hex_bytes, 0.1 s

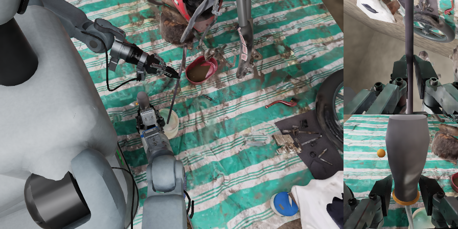R -95 782 347, -26 45 85, 95 -6 32, 34. L 22 760 456, 89 35 -28, 11 43 90, 10. Camera 1150, 0 93 37, 100 0 0

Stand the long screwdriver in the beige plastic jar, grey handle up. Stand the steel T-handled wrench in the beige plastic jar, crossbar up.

80C7B1839839814734FFF7FB7C684187683D870FFF
